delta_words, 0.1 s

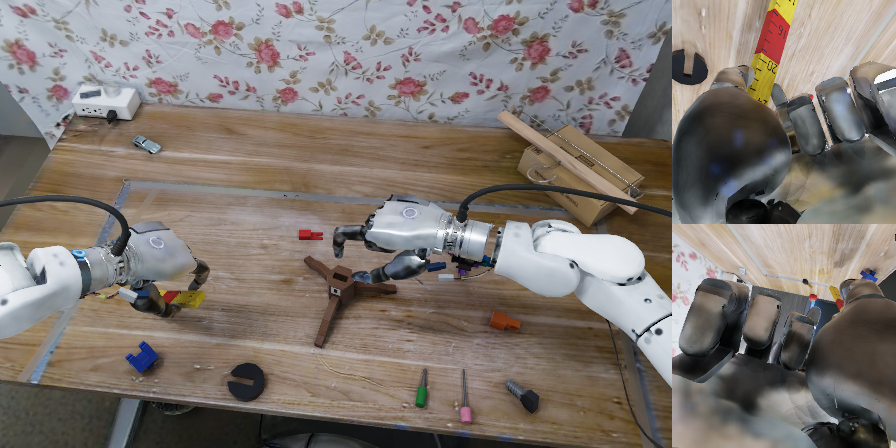R 20 679 430, -72 68 -16, 60 47 -65, 30, tips 30 -139 245, 30 -178 244, 29 -143 144, 51 -138 138, 63 -148 117. L -236 720 395, -9 99 6, 47 -1 88, 23, tips -41 153 228, -42 188 229, -14 157 133, 6 159 130, 23 168 117. Camera 891, 0 80 60, 100 0 0

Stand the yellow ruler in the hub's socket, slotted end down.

R right 0 open 2t500499500i500500500 L right 64 up 27 away 2 tipaway 1 cw 8 tipright 8 close 23m500500500r500500500
